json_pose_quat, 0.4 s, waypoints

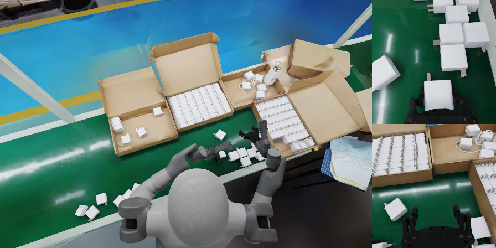R 462 -309 126, 78 25 -58, 28 -96 -2, 70. L 346 -165 20, 23 -60 -77, -94 -35 0, 50. Camera 37 44 1219, 38 0 -92, 2 -100 1
{"right": {"position": [0.462, -0.309, 0.126], "rotation": [0.077, -0.880, -0.122, -0.453], "gripper": 0.070}, "left": {"position": [0.346, -0.165, 0.020], "rotation": [0.193, 0.772, -0.536, 0.281], "gripper": 0.050}}

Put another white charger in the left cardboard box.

{"left": {"position": [0.349, -0.158, 0.069], "gripper": 0.008}}
